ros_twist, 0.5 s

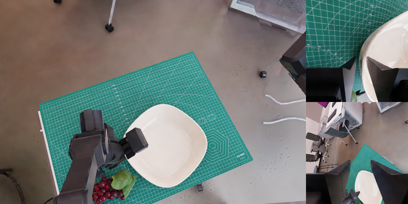R 348 -253 384, 78 -1 -63, -54 -53 -65, 39. L 384 110 47, 4 -39 -92, 8 -92 40, 21. Camera 205 97 813, 37 -15 -92, -37 -93 0

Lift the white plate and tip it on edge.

right_twist: {linear: {x: 0.000, y: -0.001, z: 0.001}, angular: {x: 0.06, y: 0.00, z: -0.06}}
right_gripper: {position: 0.042}
left_twist: {linear: {x: -0.001, y: -0.001, z: -0.004}, angular: {x: 0.00, y: 0.01, z: 0.00}}
left_gripper: {position: 0.000}
